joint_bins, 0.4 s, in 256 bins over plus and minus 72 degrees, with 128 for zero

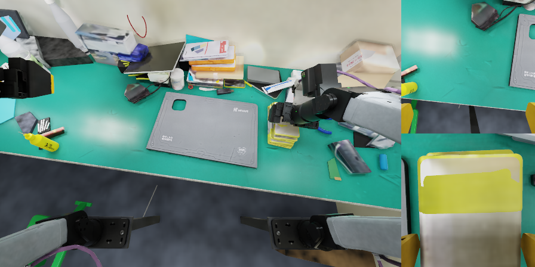R joints 4 91 55 -32 6 13, 350 -302 72, 39 -8 -92, -17 -98 1, 84. L joints 12 76 97 -82 7 11, 276 347 313, 49 -3 -87, -2 -100 2, 92. Camera 58 1 552, 43 0 -90, 1 -100 0

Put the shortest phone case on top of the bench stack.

128 128 128 128 128 128 196 128 128 128 128 128 128 255
